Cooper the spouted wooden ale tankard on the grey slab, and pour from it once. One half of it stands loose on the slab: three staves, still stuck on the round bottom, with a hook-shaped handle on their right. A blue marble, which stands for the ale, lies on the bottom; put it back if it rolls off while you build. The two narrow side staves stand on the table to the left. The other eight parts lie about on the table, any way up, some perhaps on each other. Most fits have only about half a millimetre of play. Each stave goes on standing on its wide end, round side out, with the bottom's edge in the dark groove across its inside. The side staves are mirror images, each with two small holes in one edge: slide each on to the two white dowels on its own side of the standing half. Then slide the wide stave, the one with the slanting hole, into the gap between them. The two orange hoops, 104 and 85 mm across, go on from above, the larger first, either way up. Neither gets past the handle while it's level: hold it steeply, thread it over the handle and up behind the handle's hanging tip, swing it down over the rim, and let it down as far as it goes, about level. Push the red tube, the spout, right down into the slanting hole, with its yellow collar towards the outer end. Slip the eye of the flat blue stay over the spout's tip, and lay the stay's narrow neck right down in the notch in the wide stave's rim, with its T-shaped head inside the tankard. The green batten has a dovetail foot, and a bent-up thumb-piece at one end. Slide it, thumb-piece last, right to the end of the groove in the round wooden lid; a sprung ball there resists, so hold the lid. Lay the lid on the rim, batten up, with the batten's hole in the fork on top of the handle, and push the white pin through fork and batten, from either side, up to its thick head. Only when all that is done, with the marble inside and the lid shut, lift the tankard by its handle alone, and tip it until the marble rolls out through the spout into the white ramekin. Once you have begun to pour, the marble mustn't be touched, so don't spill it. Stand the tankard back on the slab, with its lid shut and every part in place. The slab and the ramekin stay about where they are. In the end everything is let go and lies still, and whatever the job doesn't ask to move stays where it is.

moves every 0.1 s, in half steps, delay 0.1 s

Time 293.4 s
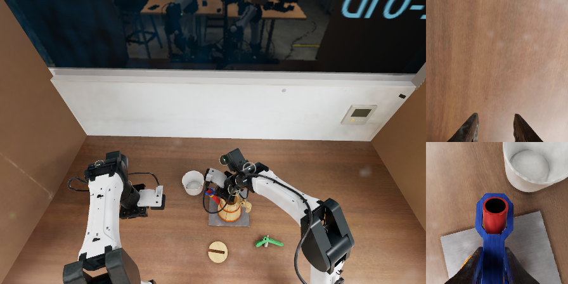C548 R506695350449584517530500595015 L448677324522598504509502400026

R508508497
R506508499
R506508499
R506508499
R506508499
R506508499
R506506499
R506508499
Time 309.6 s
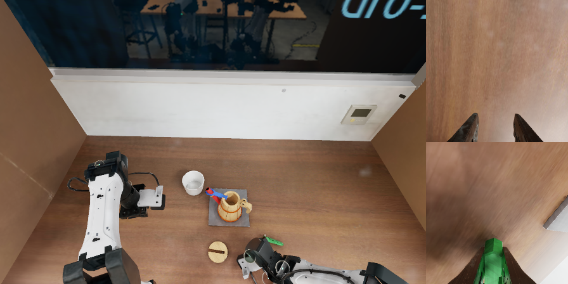C548 R549724312493579562451444567012 L448677324522598504510502400026

R504444506497508512490
R501436514496514522490
R490438525497516532490
R496454520491520535490
R501462516487522537490
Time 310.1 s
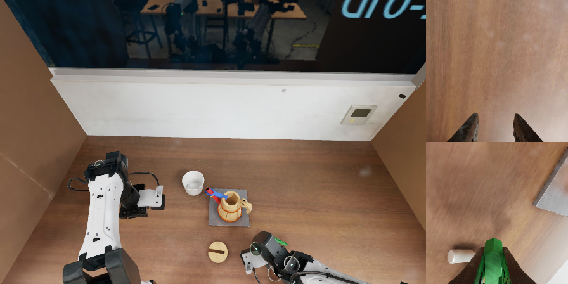C548 R551717312491581558461444573012 L448677324522598504510502400026

R497460516487522539490 L525514492500508504540
R493460517489520539490 L551528486501514506540
R491464515491516535490 L564534479501516508540
R493464513489516535490 L566532476501516508528
R495464512489516535490 L566534474501514510516
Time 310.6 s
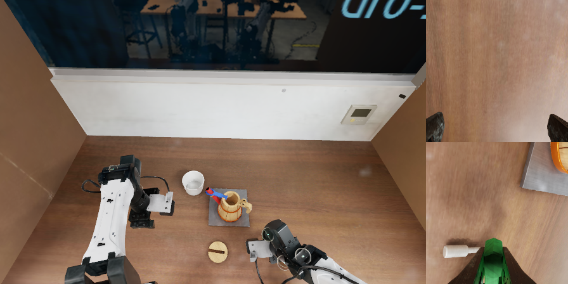C548 R554712314484584552485446583012 L457681322521598502500502400083

R493462515491516535490 L562534477501512510500
R493462515491514535490 L562536475501512510500
R495462514491516535490 L562538477501512510500
R495460514493514533490 L560536475499510510500
R495458514491514533490 L560536477499510510500
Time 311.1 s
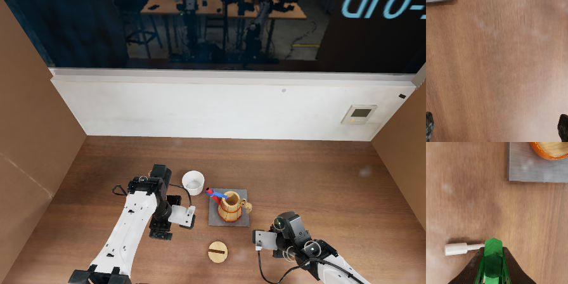C548 R556709315474585547507453588012 L472689317517599501485503401092

R495458514491516533490 L562538477501510512500
R495460514493516533490 L558536477503510512500
R495462512491516533490 L558538477501510512500
R499460514491516535490 L558540479501510512500
R497460516493516533490 L556542479499510512500
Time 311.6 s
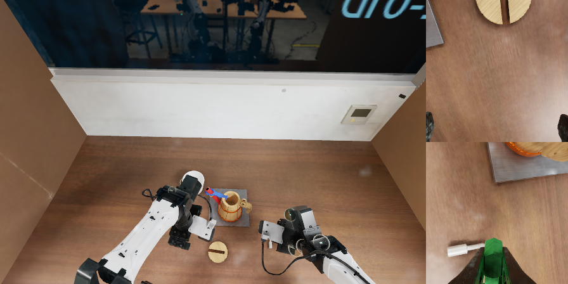C548 R558705317465583544526464589012 L487696313512599501472504404092

R497460514491514533490 L556546477499510512500
R497462512489516533490 L558546477499512512500
R499464514491514533490 L556546477499510512500
R497466512491514531490 L548542480499510514500
R497468510492510527490 L541538483501508512500
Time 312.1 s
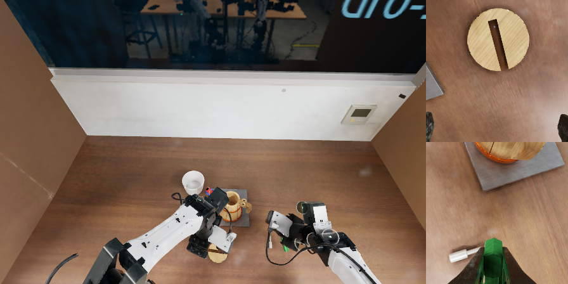C548 R559700319456579543543477587012 L501703309508600500460503408092

R495470510494508523490 L535530489503506510500
R495472510496508520490 L530524494503504508500
R497474510495506516490 L524520496503502508500
R499476508497506514490 L522514500504502506500
R497478510499504512490 L520508504504502504500
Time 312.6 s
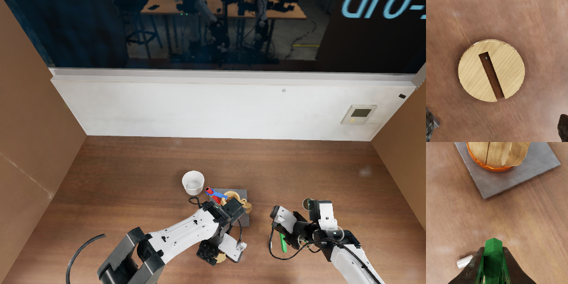C548 R560697319450576542551487585012 L508709305503600498454499411092

R499476510497506514490 L515504509
R503472512496510518490 L513500511
R505470514494512521490 L513496511506500499500
R503468514494512523490 L511496511506500499500
R499474512496508518490 L511496511506500499500
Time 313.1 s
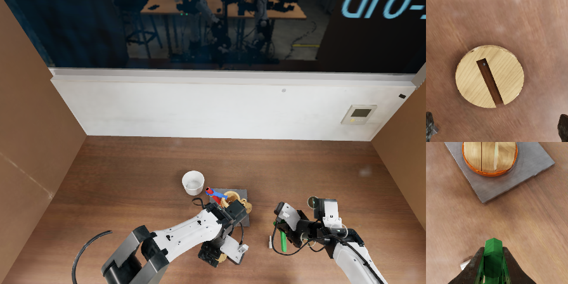C548 R561695320446573542558496581012 L509710305502600497454498411092

R497478508499504512490 L511496511
R495482506501500508490 L509498509
R497484506 L504500506
R499484506
R499484508
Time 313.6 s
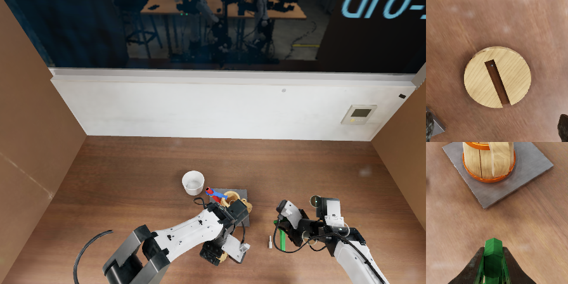C548 R561694321443571542560500580012 L510710306502600500454501411092

R499488506
R500494504
hold
hold
hold
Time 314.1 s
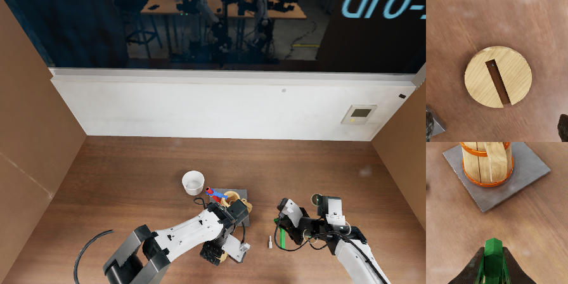C548 R561692322442570543560501580012 L510710306502600500454501411092

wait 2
L500520498
L502540496
L493538491
L478542480493500509500
L481538484495500506500
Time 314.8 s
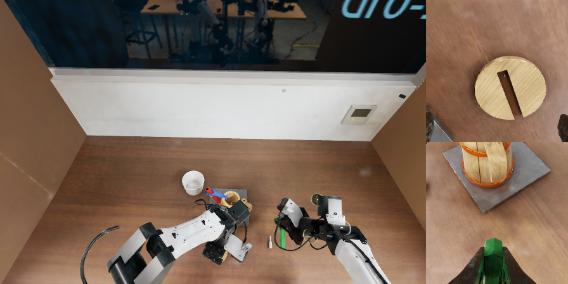C548 R561692322442569543560501580012 L512713308504600502454504411092

L483540483495500506500
L480538482495500506500
L480536482495500506500
L481536484495500506500
L479534484495500506500
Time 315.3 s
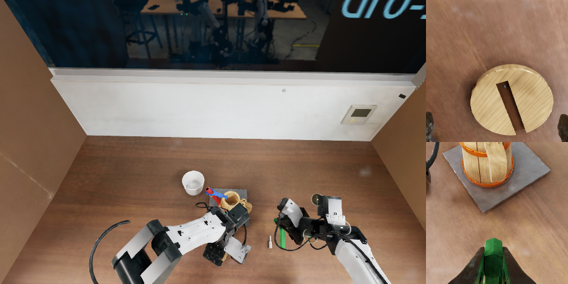C548 R561692322442569543560501580012 L513718308504600502454504412092

L479534484495500506500
L479528484495500506500
L479528484495500506500
L479528484495500506500
L479528484497500506500
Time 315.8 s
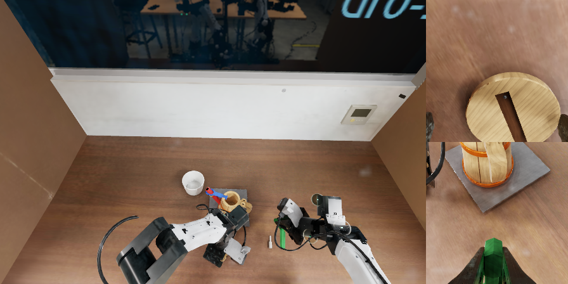C548 R561692322442569543560501580012 L513722308504600502454504411092

L479522484495500506500
L478522482495500506500
L479522484495500506500
L479522484495500506500
L479522484495500506500
L479522484495500506500
L479522484495500506500
L479522484495500506500
L479522484495500506500
L479522484495500506500
L479522484495500506500
L478522482495500506500
L478522482495500506500
L479502484495500506500
L478482482495500506500
L481462486496500504500
L491444493
L504428506505500494500
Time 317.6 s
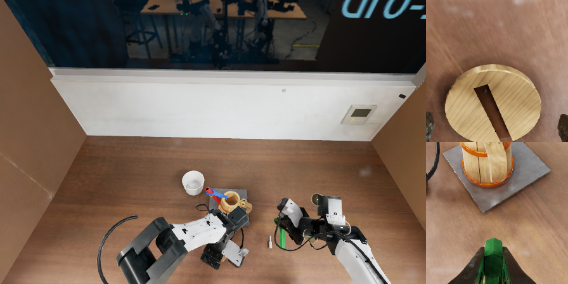C548 R561692322442569543560501580012 L510720305500600498453498412092

L504428506506500496500
L500450502
L500472502
L496484498
L496488498
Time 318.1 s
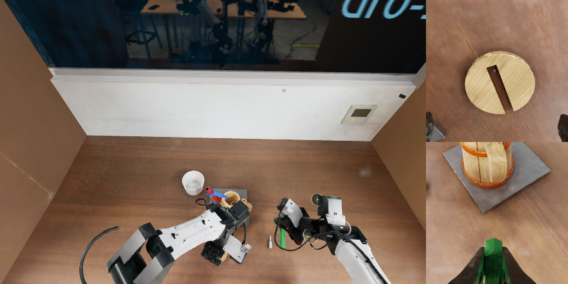C548 R561692322442569543560501580012 L511712306501600500453500412092

L496488498
L496488498
L498488498
L498492498
hold
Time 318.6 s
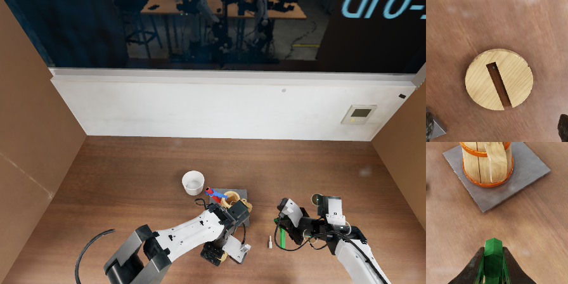C548 R561692322442569543560501580012 L511710306502600501453501412092

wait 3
L500514498
L498528498
L496540494
L487552489494500504500
L485552487493500507500
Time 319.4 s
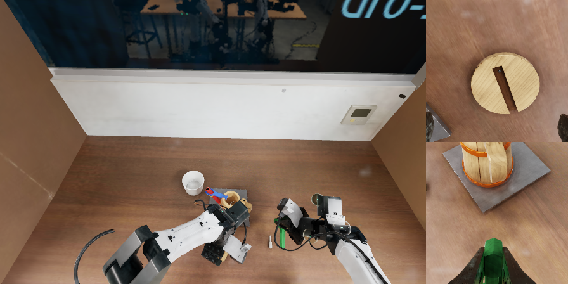C548 R561692322442569543560501580012 L512711307504600503454505412092

L485550487493500507500
L485546487493500507500
L485542489493500507500
L485542489493500509500
L483542489493500509500
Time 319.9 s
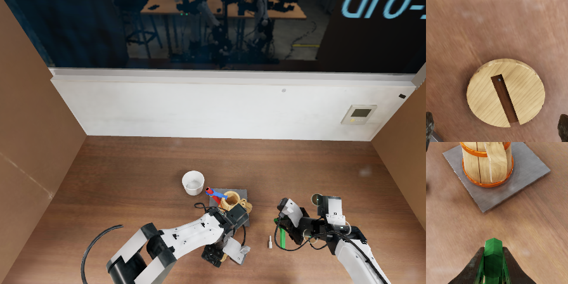C548 R561692322442569543560501580012 L512716307504600503454505412092

L483542487493500507500
L483540487493500507500
L483540487493500507500
L483542489495500506500
L483544487493500507500
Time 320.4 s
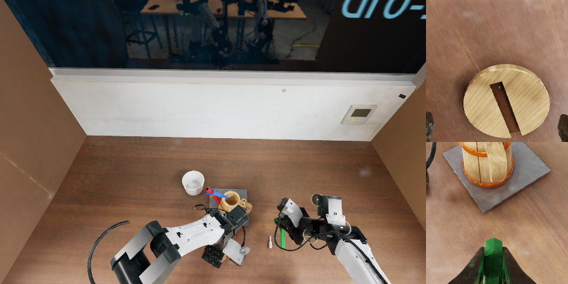C548 R561692322442569543560501580012 L512719307505600503454505412092

L483544487493500509500
L483538487493500509500
L483530487493500507500
L483526487495500506500
L483526487495500506500
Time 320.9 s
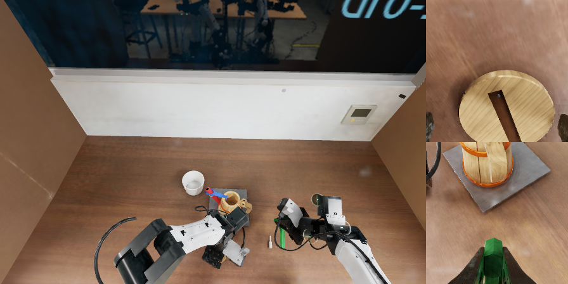C548 R561692322442569543560501580012 L512722307504600503454504411092

L483524487495500506500
L485524489495500506500
L487520491494500504500
L492512495
L496506498
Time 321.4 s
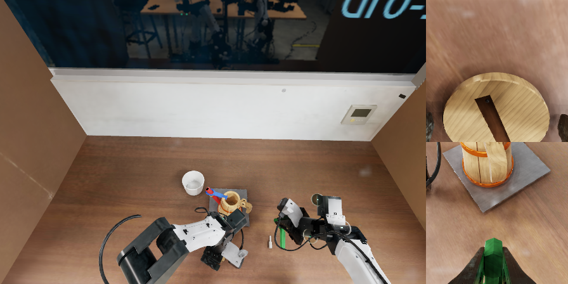C548 R561692322442569543560501580012 L510724305502600501454501411092

hold
hold
hold
hold
L500500500500500500460
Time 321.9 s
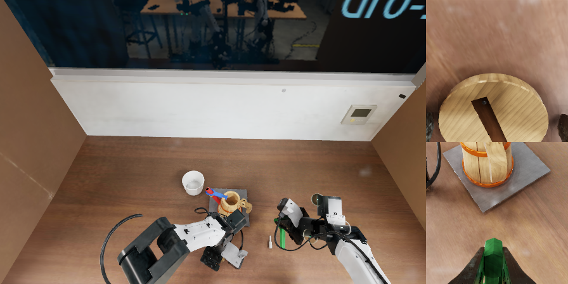C548 R561692322442569543560501580012 L510725305501600500454501411092

L500500498500500500460
L500500500500500500460
L500500500500500500460
L500500500500500500460
hold
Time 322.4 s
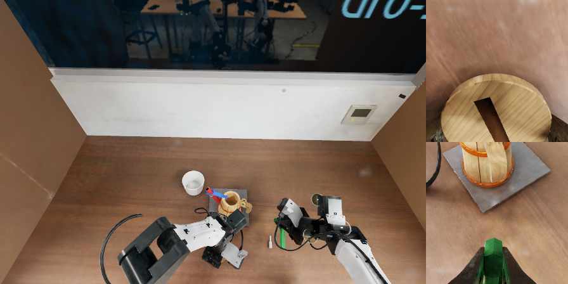C548 R561692322442569543560501580012 L510725305501600500454501411073

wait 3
L500474500
L498450498
L504450504502454498490
L520456518509408493490
L524466520509370493490
L517472517507350493490
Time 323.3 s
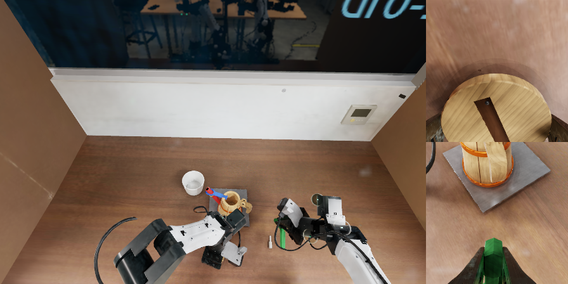C548 R561692322442569543560501580012 L508722303498600498475498403073

L517474517507340493490
L519474516509336493490
L519474514508334495490
L517474515508332495490
L519474514507330493490
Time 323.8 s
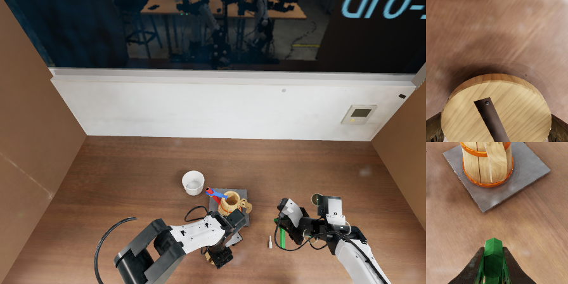C548 R561692322442569543560501580012 L506722304497600499564501423073

L519474514507330493490
L519474514507332493490
L519474514507332493490
R481474512507510511490 L512452529505362488490
R464450525516520523490 L506428544504394482490
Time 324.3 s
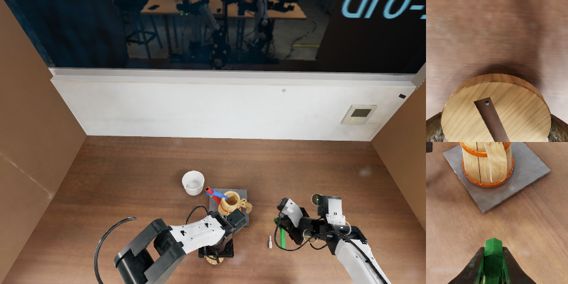C548 R561692322442569544560500580012 L505722303495600498599505511073

R450432530519528533490 L501410556506420477490
R443442519509532539490 L503404562506434473490
R447456516500534542490 L501406558504442474490
R452460520498538542490 L499406556504446474490
R456460524500540542490 L497406554504448476490
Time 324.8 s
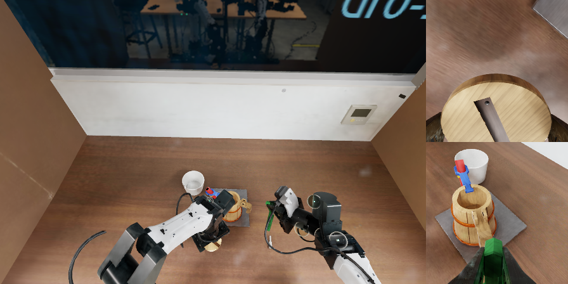C548 R550675331438545564570495571012 L502709311505600498582497557073

R460460527500540542490 L497404554504450476490
R466462531502542542490 L495404555504450474490
R469462537502544542490 L495402555506450473490
R471468539501544540490 L492402553506450473490
R473470542501546540490 L492400553506450475490
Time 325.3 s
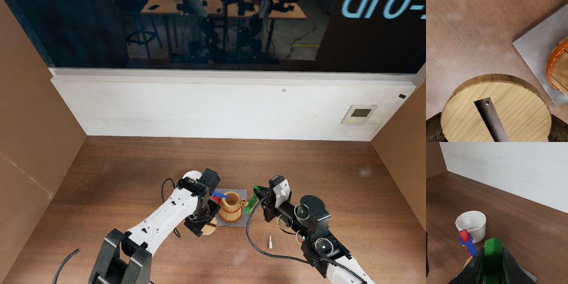C548 R537659337440519578580508559012 L498696321516599501558490581073

R476460544507546540490 L490400551504450476490
R476448546509546539490 L490400551504448476490
R480440544511544537490 L488404551504448476490
R481432540513542537490 L488406549502448476490
R490456527508534527490 L491424539500458480490
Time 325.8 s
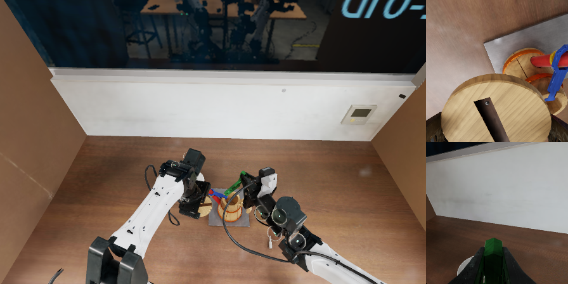C548 R526649345455500589587522544012 L494680331526596509528483594073

R497480514503526518490 L498442528501468484490
R502492506501518512490 L502460520499478486490
R500490502503512510490 L501464516499482488490
R496488500503508510490 L499466514499484490490
R494488499503506508490 L499464514501484490490
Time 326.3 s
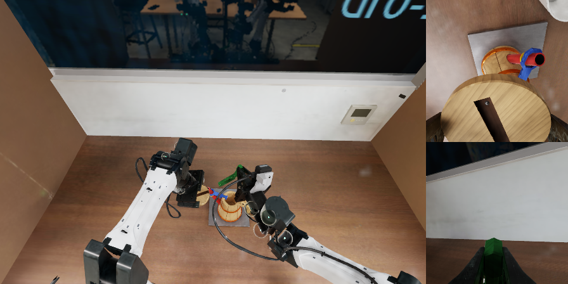C548 R524647347466494594590528534012 L492673335530594514511482598073

R492490499503506508490 L499464514501486490490
R492488499503506508490 L499466512501486492490
R494490499503504508490 L503472510501490494490
R498490498501504508490 L502476506501492494490
R498490498501502506490 L502478506501494494490
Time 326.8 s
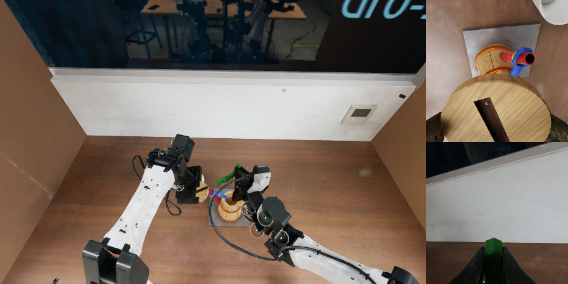C548 R523646348468493594590528533012 L491670337532594515504482598073

R498490496501502506490 L502478504501496494490
R498490496501502506490 L504480504502496496490
R500494498 L504480504502496496490
R500494500 L502484504
L502490502
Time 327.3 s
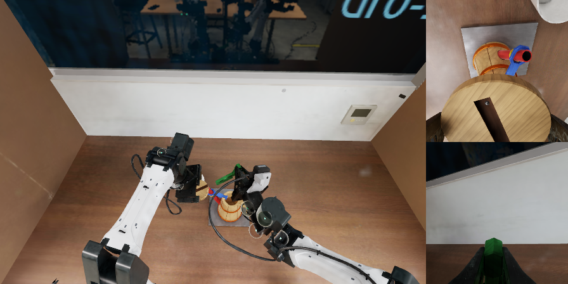C548 R522645347469492595590530532012 L492669338533593516502482598073

L502494500
hold
hold
hold
L506498501502502500508
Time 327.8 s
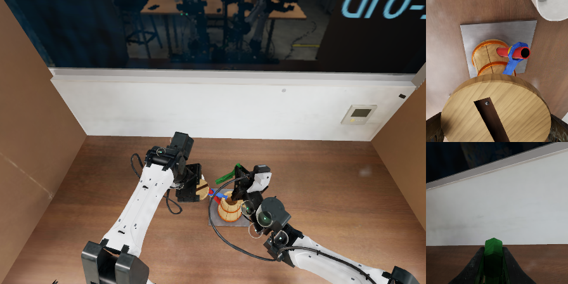C548 R522645347469492595590531532012 L492668338533593517501482598073

L514496505
L516496505
L518496504
L518498500
L520498500
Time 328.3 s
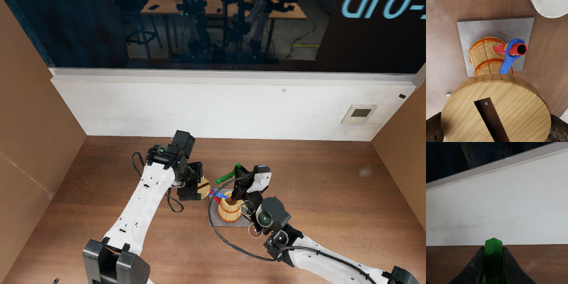C548 R522645347469492595590531532012 L493667339534592517501481598074

L520498502
L518498502502502504500
L510500501
L504502500
hold
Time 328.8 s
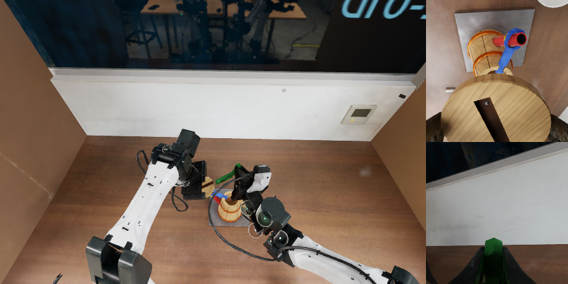C548 R522645347469492595590531532012 L496666339535592517501481598074

hold
hold
hold
hold
hold
hold
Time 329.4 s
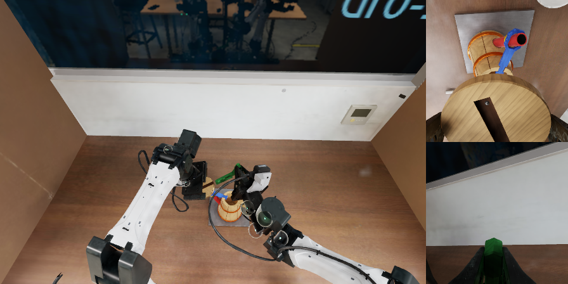C548 R522645347469492595590531532012 L496666339534593517502481598074

hold
hold
R498502500
R494504501
R492506501
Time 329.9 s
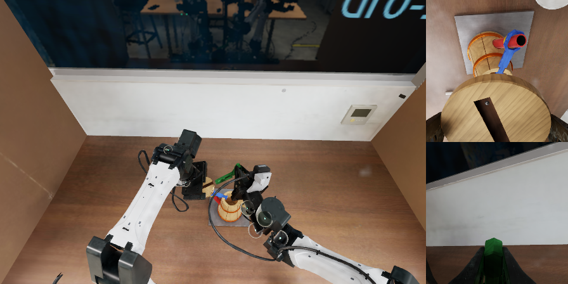C548 R522645347469492595589531532012 L496666339533593517502481598074

R492506503
R496504502
hold
hold
hold
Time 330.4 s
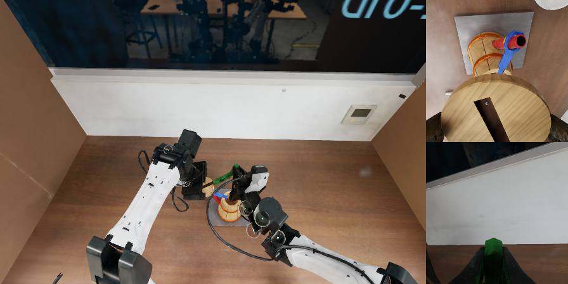C548 R521646348468492594589531533012 L496666339533593517502481598074

R500502500498502502490
R500504500
R498504500
R496506498
R494506499
R494504497
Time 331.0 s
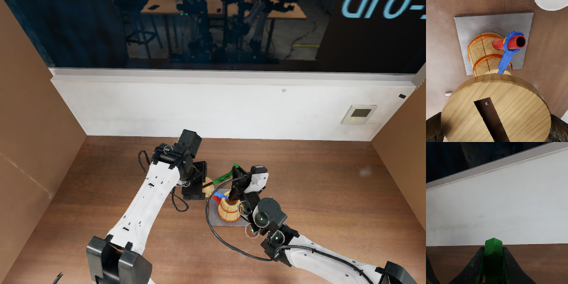C548 R521646348470492595590531531012 L496666339532593518502481598074

R494502497
R494500495
R492498495
R491496493
R491498493
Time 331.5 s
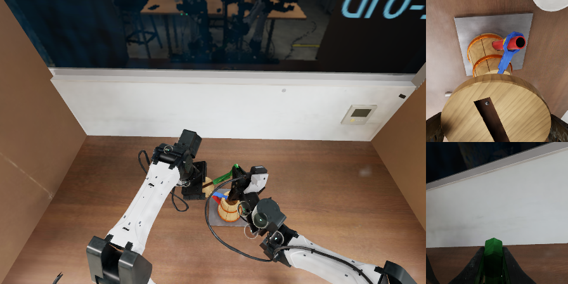C548 R520646347471491595590532530012 L496666339532593518502481598074

R492502495
R492504495
R490506497
R490508497
R488510497
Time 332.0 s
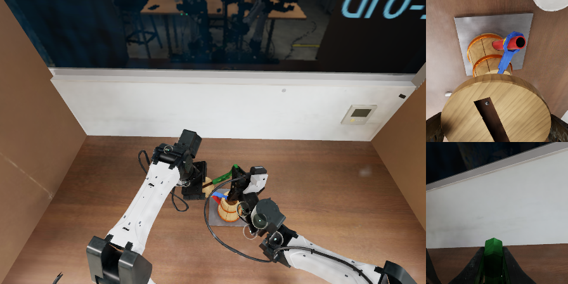C548 R520645347472491595590532530012 L496666339532593518502481598074

R488510497
R490510497
R490510497
R490510497
R490508497
R490508497
R490508497
R490508497
R490508497
R492506497 L504498498
R492506497 L504498498
R492506497 L504500498
R492506497 L504498498
R492506497 L504500498
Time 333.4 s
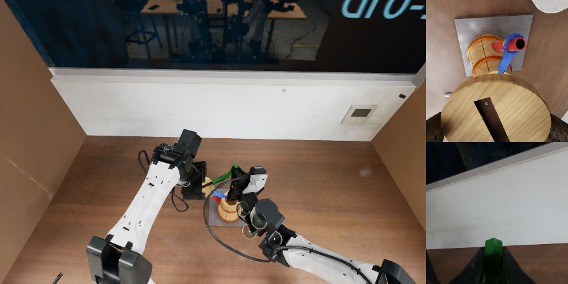C548 R520646347472491596590532529012 L496667339532593518501481598074

R494506497 L504498498
R494504497 L504500498
R494504497 L504498498
R494504497 L504498498
R494504497 L504498498
R494504497 L504498498
R494504497 L504498498
R494504499 L504498500
R496504498 L504498500
R496504498 L504498500
R496504498 L504498500
R496504498 L504498500
R496504498 L504498500
R496504498 L504498500
R498502498 L504498500
R500502498
R500504496
R499504494
R498506494
R496508494
R494508495
R492508495
R490506495
R490506495
R487508493
R485510493
R485510493
R486510495
R488508495 L504498498
R488508495 L504498498
R488508495 L504498498
R488508495 L504498498
R488508495 L504498498
R488508495 L504498498
R488508495 L504498498
R488508495 L504498498
R488508495 L504498498
R488508495 L504498500
R487508493 L504498500
R494506497 L504498498
R500502498498494498490 L504498500
R504500502498494498490 L504498498
R510494503 L504498500
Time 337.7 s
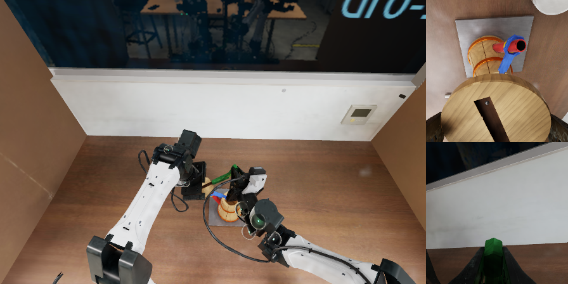C548 R520646347472491596590532529012 L496667339531593517501481598074

R514490503
R518488504
R516484503
R512482503 L494498502
R504480500 L494500504
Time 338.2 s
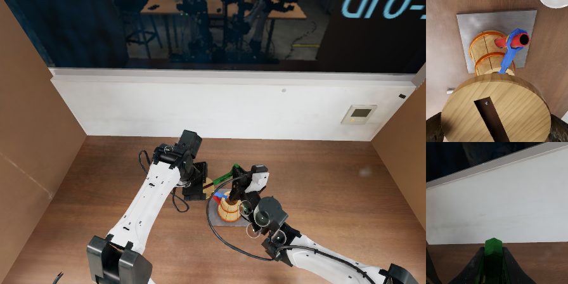C548 R521646347468493595589532532012 L497667338534593516502482598074

R496480498 L492500505
R488484495 L492500505
R477490492 L492500503
R467494491 L494498502
R459498487
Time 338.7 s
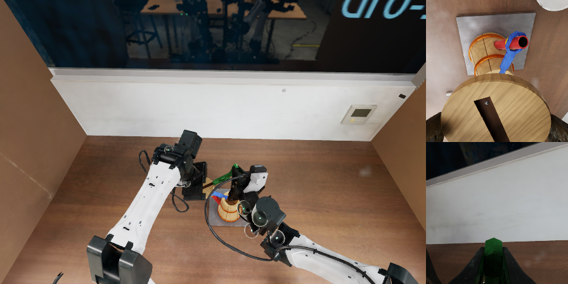C548 R520646347471494595590532530012 L496667339532593517502482598074

R465496487 L504496500
R461498485502494502490 L508496497499504494500
R456500484502492502490 L514494497499504492500
R452502484502490502490 L514494497499504492500
R456500484500488500490 L518494495499506492500
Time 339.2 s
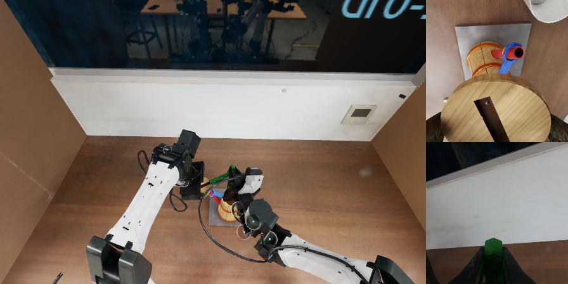C548 R518647347476493597591532525012 L493667340528594518500481598074

R452502482500486500490 L521494492497506490500
R448502480500484500490 L523494492497506488500
R444504481500484500490 L524492494499506488500
R442506479500482500490 L528492494499508488500
R444506479500482500490 L529492492499508486500
